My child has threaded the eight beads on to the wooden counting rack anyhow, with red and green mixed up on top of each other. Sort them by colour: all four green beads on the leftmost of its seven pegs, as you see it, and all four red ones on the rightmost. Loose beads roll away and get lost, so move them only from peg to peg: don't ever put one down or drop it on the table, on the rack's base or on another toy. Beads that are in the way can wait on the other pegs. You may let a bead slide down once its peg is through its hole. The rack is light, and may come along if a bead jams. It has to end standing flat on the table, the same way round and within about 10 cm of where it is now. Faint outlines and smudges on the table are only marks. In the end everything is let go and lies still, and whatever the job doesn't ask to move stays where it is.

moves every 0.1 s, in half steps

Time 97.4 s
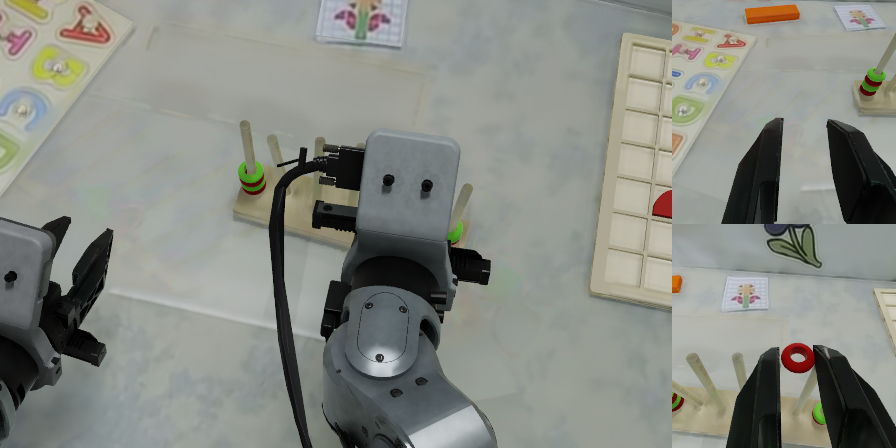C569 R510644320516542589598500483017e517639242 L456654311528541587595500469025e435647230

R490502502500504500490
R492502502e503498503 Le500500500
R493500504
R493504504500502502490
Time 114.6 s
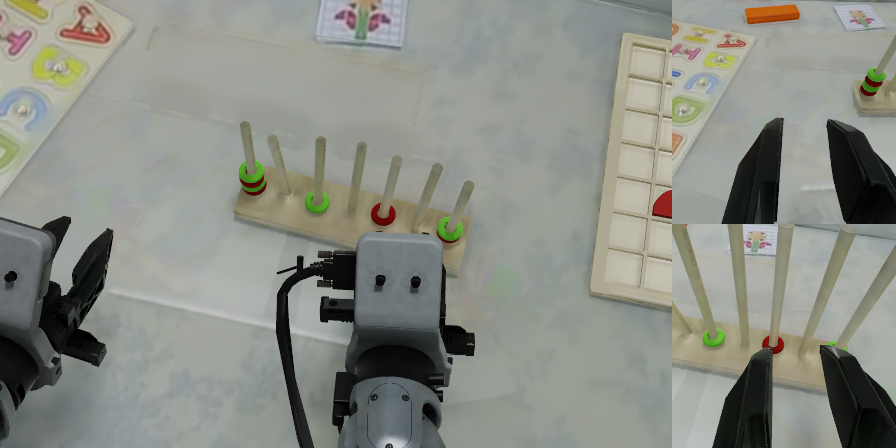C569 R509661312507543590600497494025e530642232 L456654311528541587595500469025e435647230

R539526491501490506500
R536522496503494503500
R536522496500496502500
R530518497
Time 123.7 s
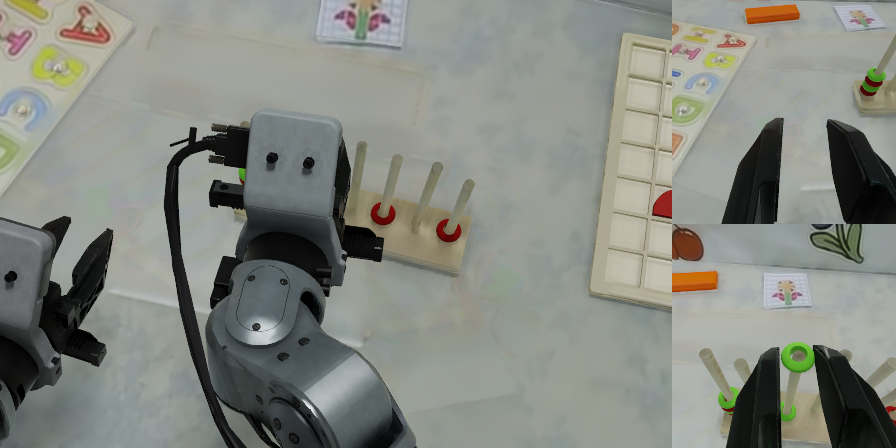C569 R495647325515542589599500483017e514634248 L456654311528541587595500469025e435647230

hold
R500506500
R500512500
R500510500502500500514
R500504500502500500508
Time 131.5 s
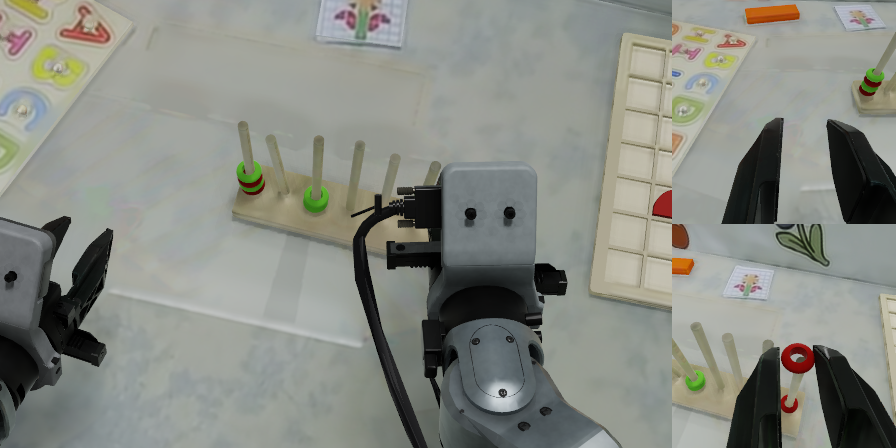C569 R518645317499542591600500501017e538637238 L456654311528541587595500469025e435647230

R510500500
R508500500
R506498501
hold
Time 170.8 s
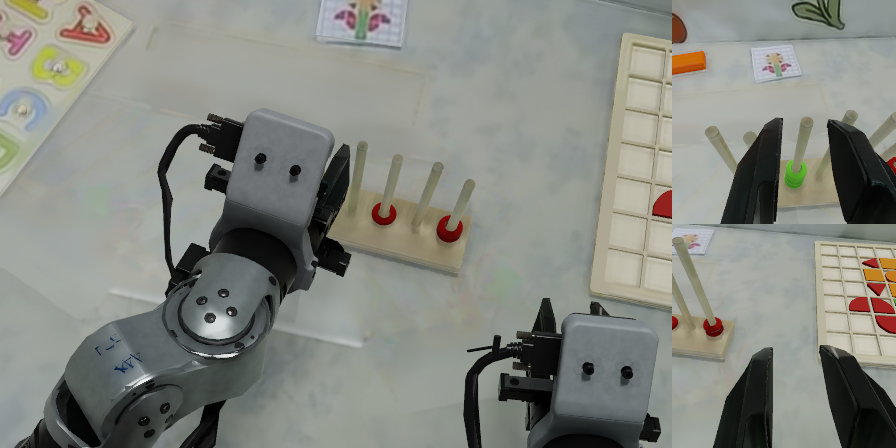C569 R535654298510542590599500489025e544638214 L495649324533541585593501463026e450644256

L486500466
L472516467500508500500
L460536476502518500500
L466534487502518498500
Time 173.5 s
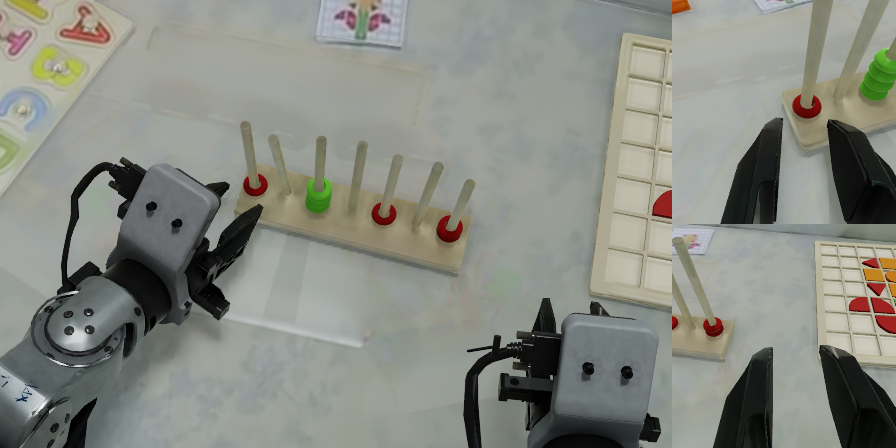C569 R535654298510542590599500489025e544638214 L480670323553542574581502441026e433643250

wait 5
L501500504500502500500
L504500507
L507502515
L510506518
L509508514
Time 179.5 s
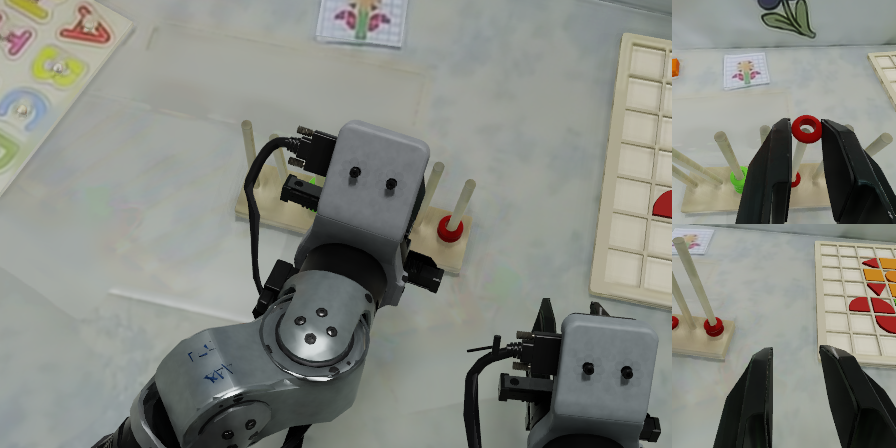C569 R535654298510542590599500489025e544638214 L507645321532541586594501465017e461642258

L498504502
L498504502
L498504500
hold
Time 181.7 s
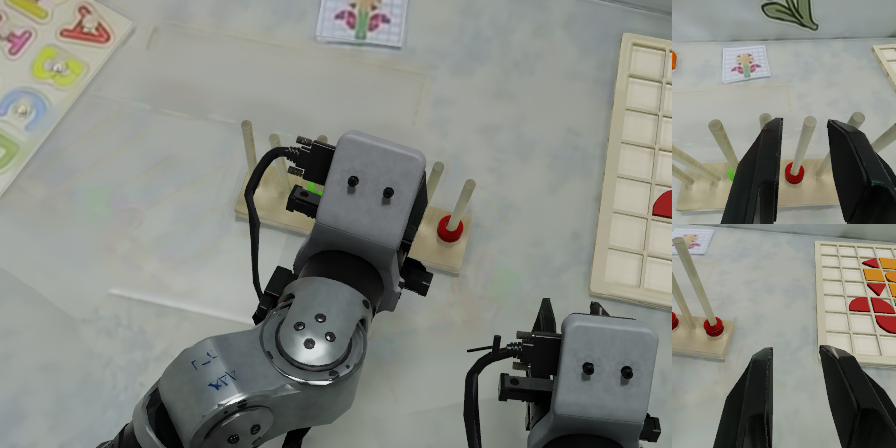C569 R535654298510542590599500489025e544638214 L507648321531541586594502465025e460643257

hold
L494500483
L489500468
L470514468
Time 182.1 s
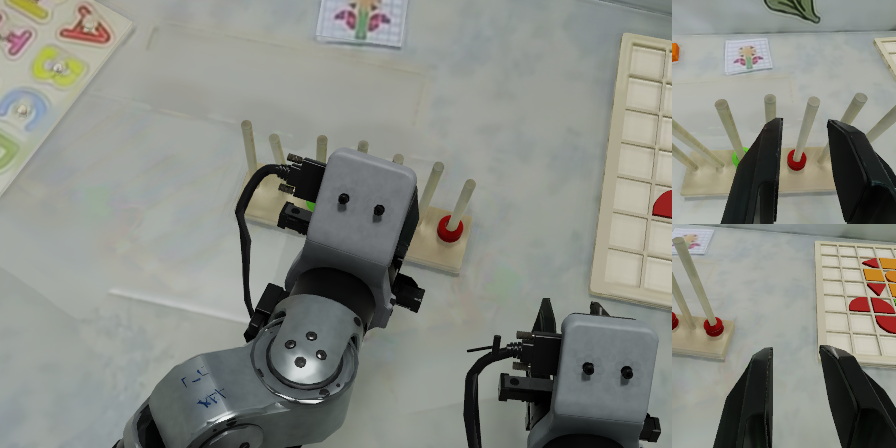C569 R535654298510542590599500489025e544638214 L505650318531542585594502465025e458644254

L456530477
L451538484
L462532494503504495500
L470526505503504495500
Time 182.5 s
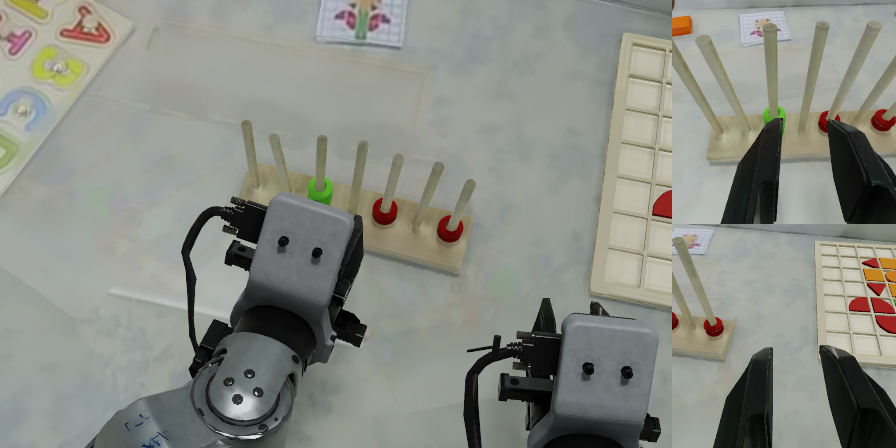C569 R535654298510542590599500489025e544638214 L497658315532542585593502464025e449647249

L475524510
L477526509
L479522509
L483516508
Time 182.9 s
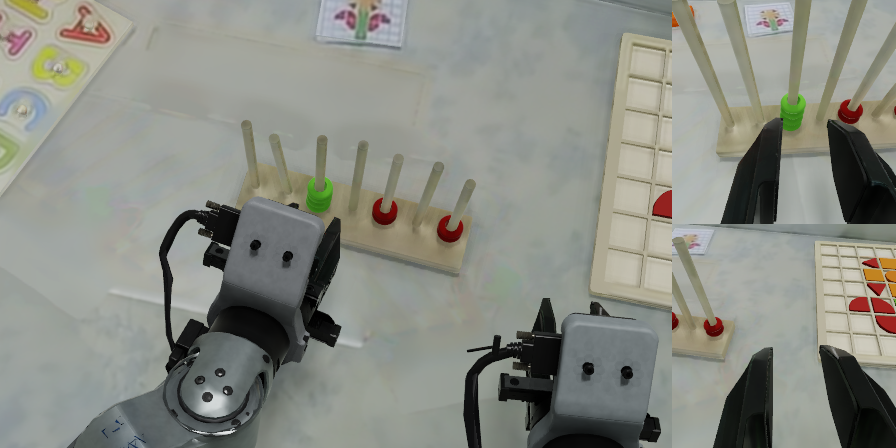C569 R535654298510542590599500489025e544638214 L493662316533542585593501463025e445647247

L485512505
L492510508
L499508513
L502510516
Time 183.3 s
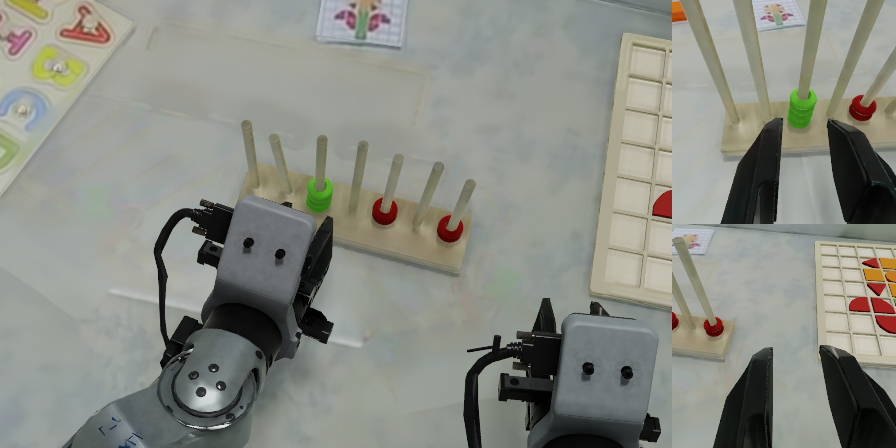C569 R535654298510542590599500489025e544638214 L492664318533542585593502463025e445647247

L502506516
L501504512
L500500508
L499498504
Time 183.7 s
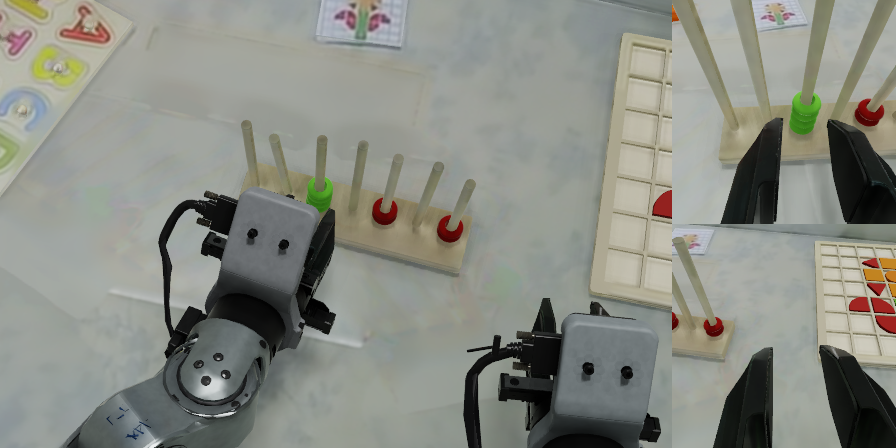C569 R535654298510542590599500489025e544638214 L493665319533542585593502463025e445647249

hold
hold
hold
hold
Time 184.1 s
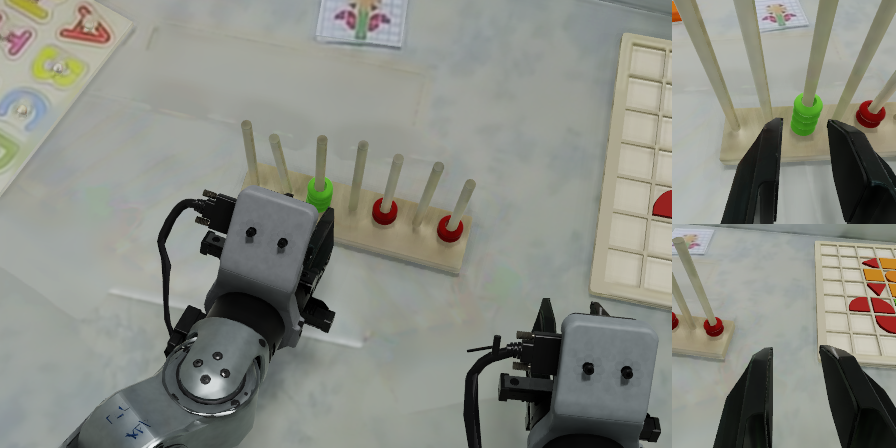C569 R535654298510542590599500489025e544638214 L492665319532542585593502464025e446647249

hold
L503500505
L507500511
L508504519
L507506521
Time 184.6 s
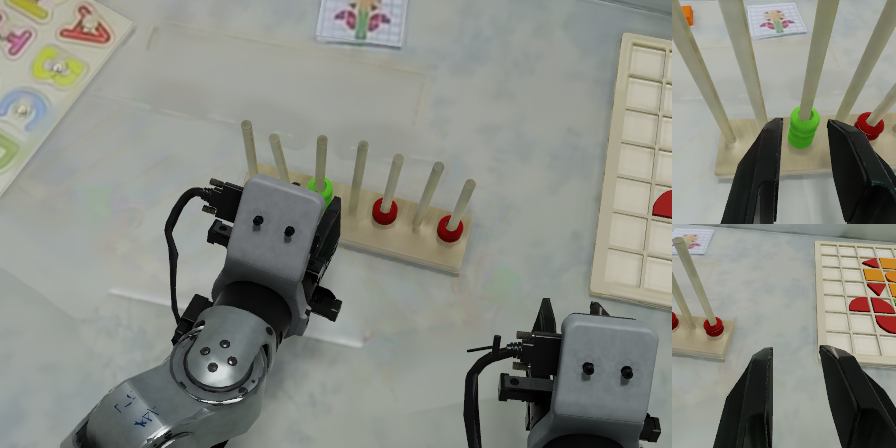C569 R535654298510542590599500489025e544638214 L494664322533541585593501464025e447646250

L504508518
L503506512
L501504506
hold
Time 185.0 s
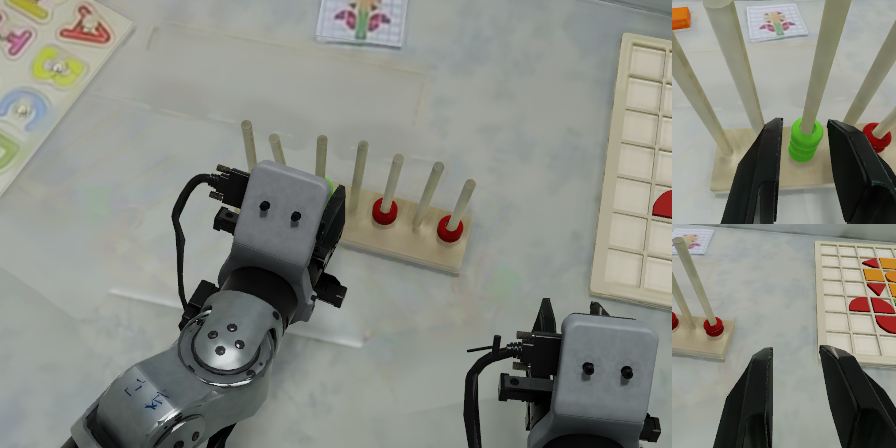C569 R535654298510542590599500489025e544638214 L494665324532541585593501464025e448646252

L500502500500500500485
L500502500500502500485
L500502500500502500492
L500502500500500502494
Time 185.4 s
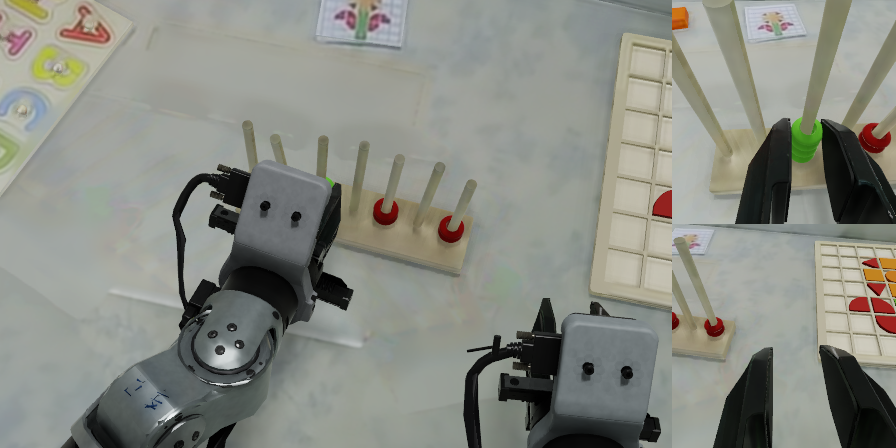C569 R535654298510542590599500489025e544638214 L495665324533541585593501463017e448646252

L500502500500500502494
L498500500500500502494
L498488500500500500504
L500474498
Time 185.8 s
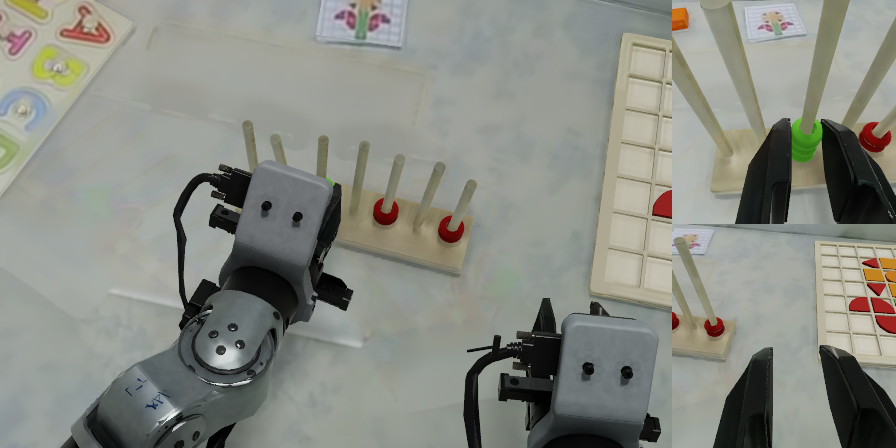C569 R535654298510542590599500489025e544638214 L495664324533541585593502463017e448646252

L500450500
L500436502
L500428502
L498426500
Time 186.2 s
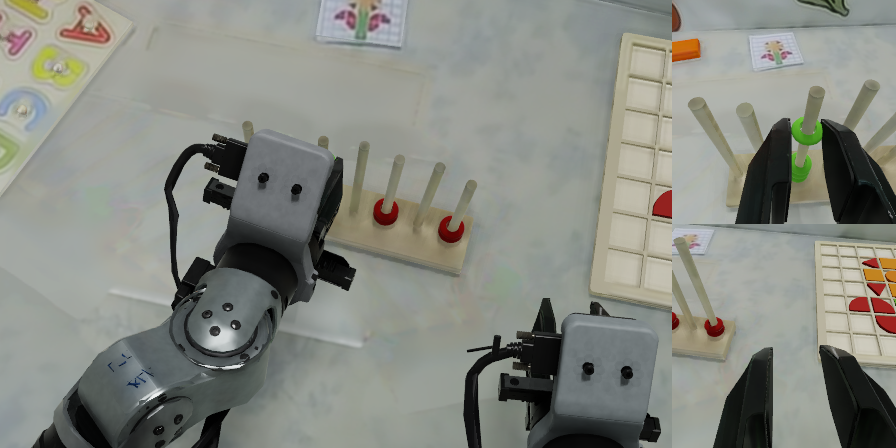C569 R535654298510542590599500489025e544638214 L495653324533540585593502463017e449644256

L500434500
L500442498
L496462499498504500500
L492474500498506500500
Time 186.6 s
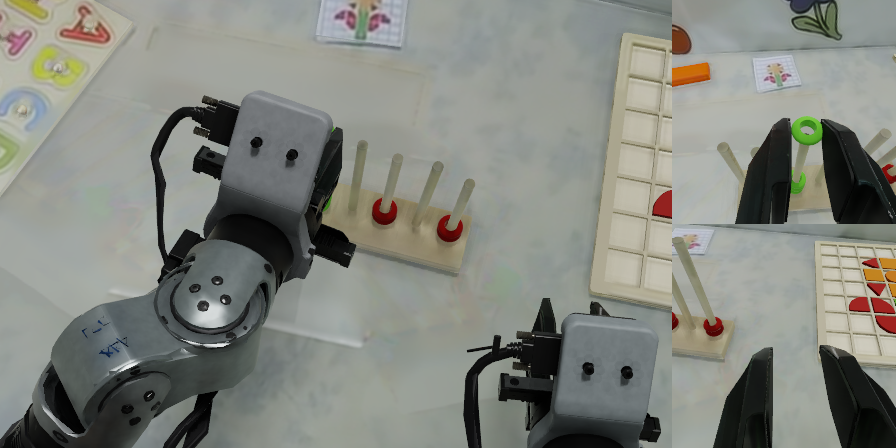C569 R535654298510542590599500489025e544638214 L494643325533541585593502463017e450642260

L473488506498516500500
L463494508498524498500
L469496507500522498500
L480500502497520497500
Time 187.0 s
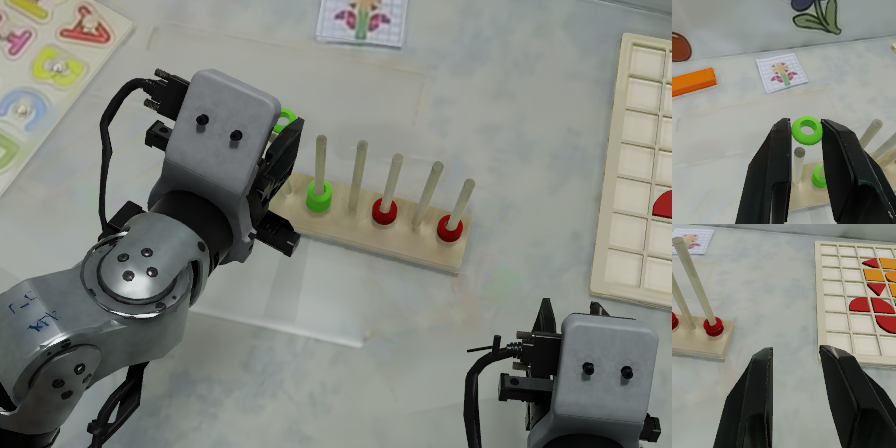C569 R535654298510542590599500489025e544638214 L489643326542542580588503452017e443640262

L480500504499516496500
L477504505500514498500
L480506504500512498500
L483502506500510498500
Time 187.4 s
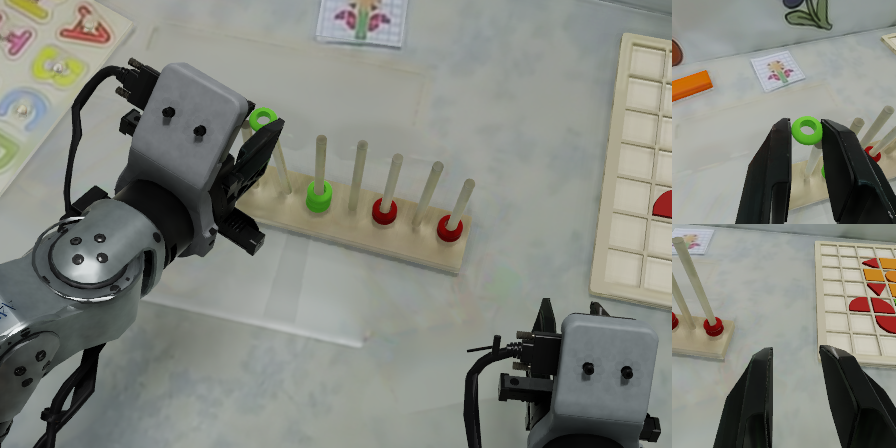C569 R535654298510542590599500489025e544638214 L486644327550542576583503444017e437638262

L487500507500506498500
L487504505
L485510505500504498500
L481512506
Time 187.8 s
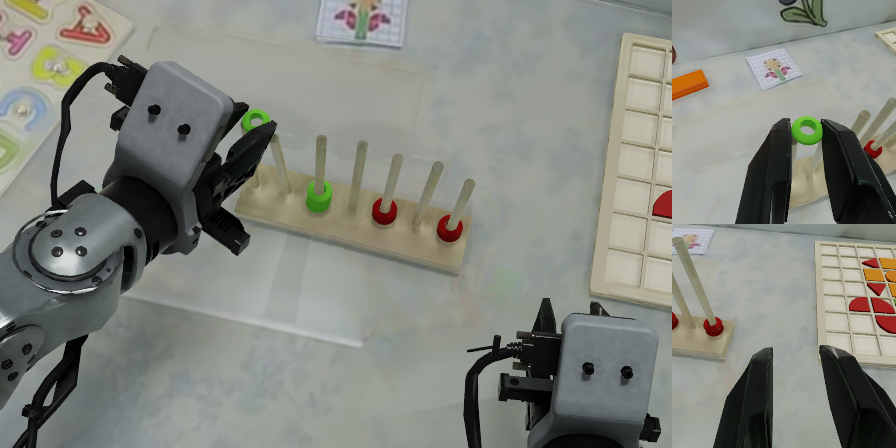C569 R535654298510542590599500489025e544638214 L484645327553542574581502441017e434638261

L485506507
L493502504
L493500504
L493500504
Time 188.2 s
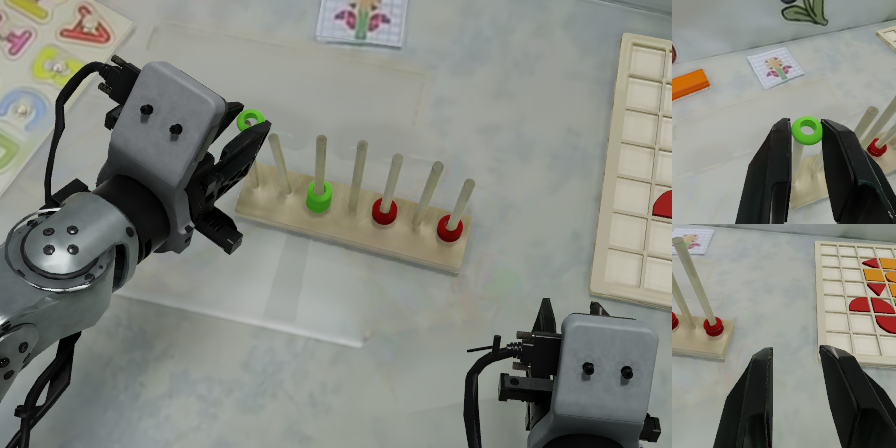C569 R535654298510542590599500489025e544638214 L483645327554541573580501440017e433638261

L493500504
L493500504
L495500503
L495500503
L497500503
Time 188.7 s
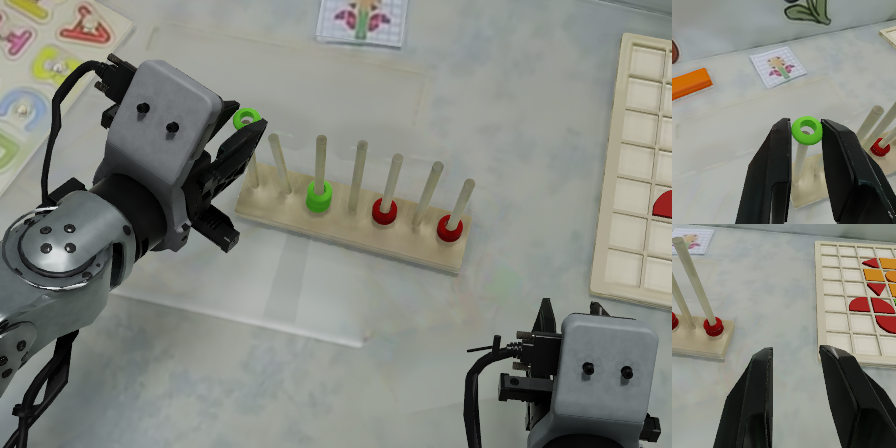C569 R535654298510542590599500489025e544638214 L483646328553542574581501441017e433637261

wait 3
L500498498
L499500496500502500500
hold
L503500497
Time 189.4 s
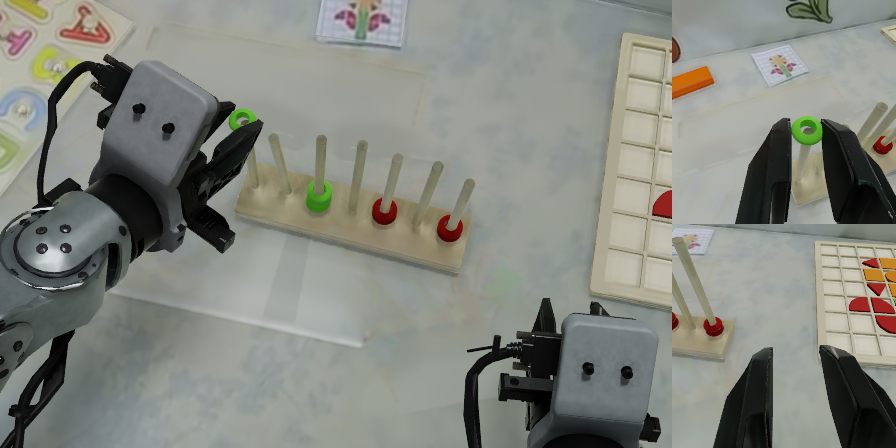C569 R535654298510542590599500489025e544638214 L482646328553542574581502441017e433637260

L504498499
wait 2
L503500497
L502502498
hold
L500506500
L500506500
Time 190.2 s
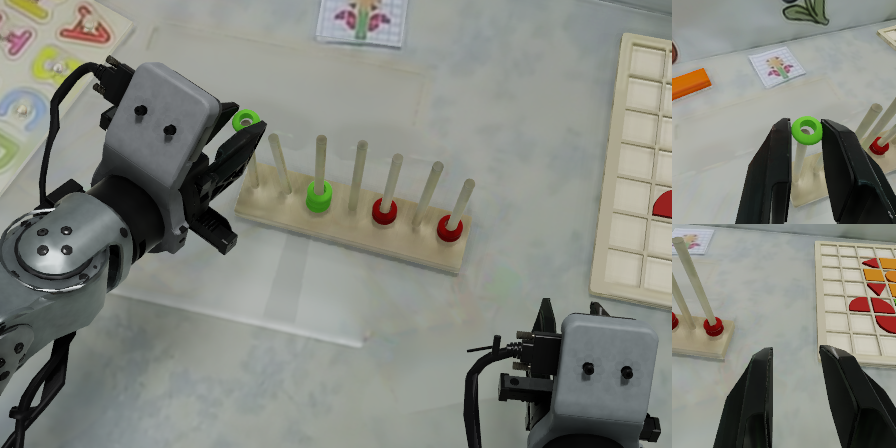C569 R535654298510542590599500489025e544638214 L483646327554541573580501440017e432637260

L498510500
L498512500
L498510500
L498506500
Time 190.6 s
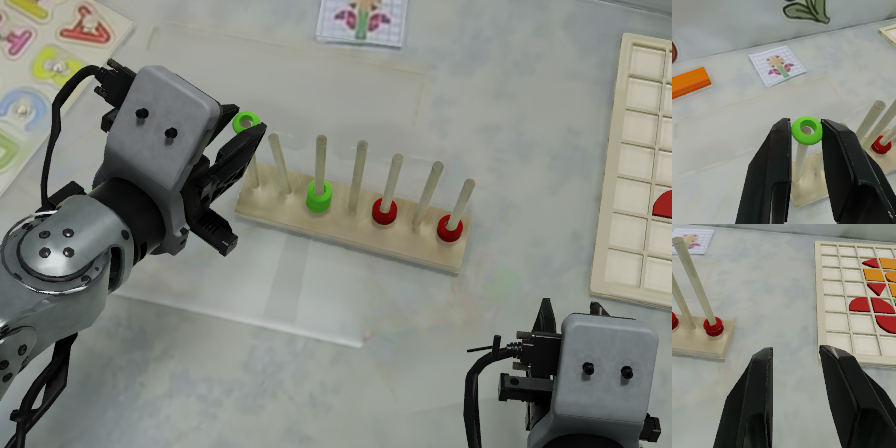C569 R535654298510542590599500489025e544638214 L483646327554541573580502440017e432638260

L498506500
L498506500
L498506500
hold
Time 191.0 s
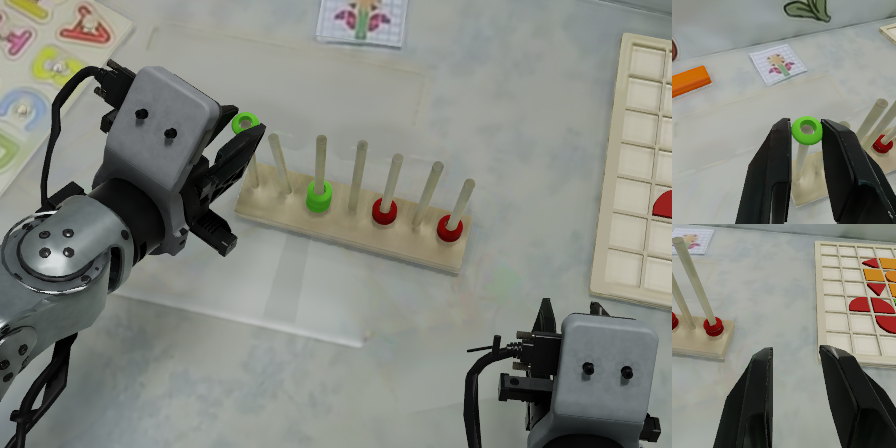C569 R535654298510542590599500489025e544638214 L483647327554541573580502440017e432638260

hold
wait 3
L500504500
L500512500
L500510500500500500514
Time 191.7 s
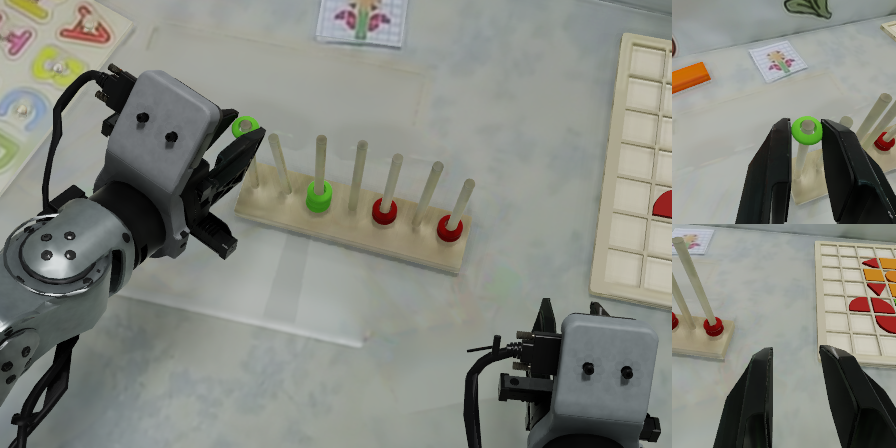C569 R535654298510542590599500489025e544638214 L482648327554542573580501440019e432638259

L500504500500500500508
hold
hold
hold
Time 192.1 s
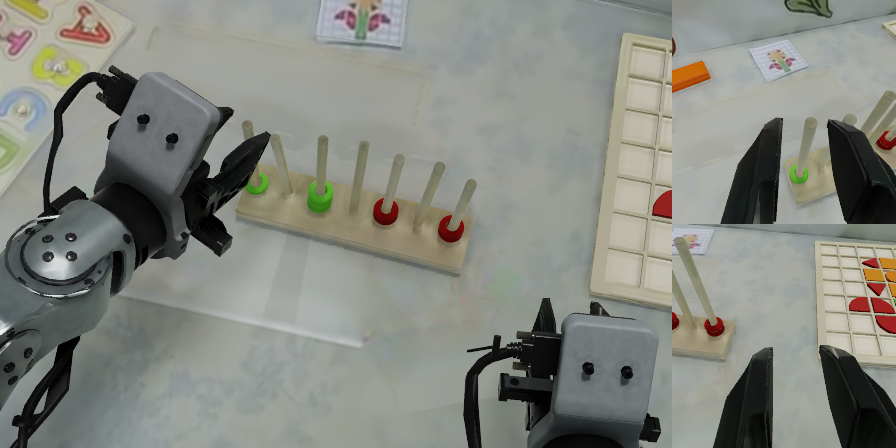C569 R535654298510542590599500489025e544638214 L482649327554542573580501440026e432638259

hold
L491500486
L479500472
L498514462502490500500
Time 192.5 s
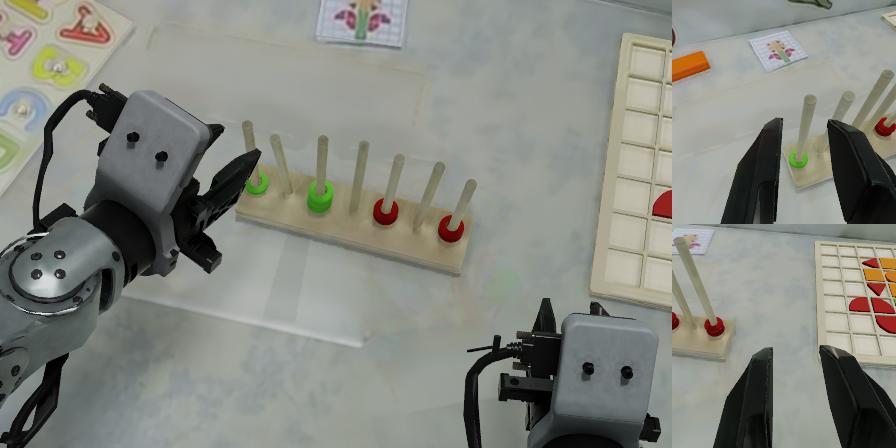C569 R535654298510542590599500489025e544638214 L480650324553543573581501441026e431640256

L522530460503480497500
L536542461504474499500
L533542474504474501500
L531538485505480503500
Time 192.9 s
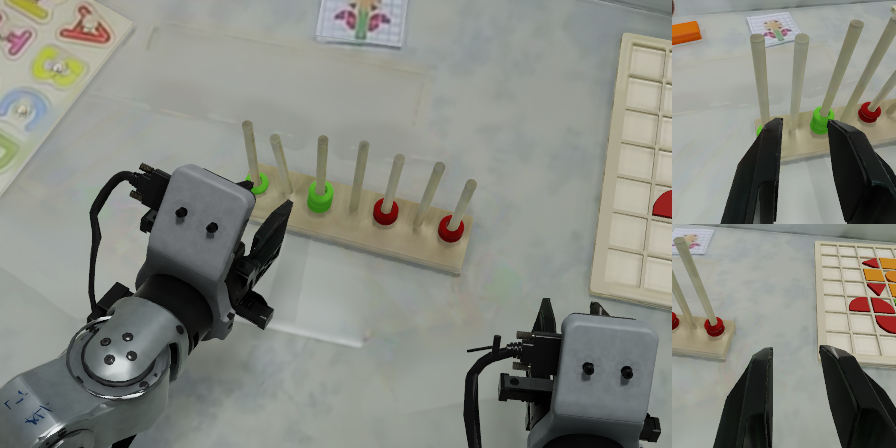C569 R535654298510542590599500489025e544638214 L486658318543541580588500453026e437645248

L525536492503484503500
L521534493501486504500
L519528492500488502500
L515522493500490502500
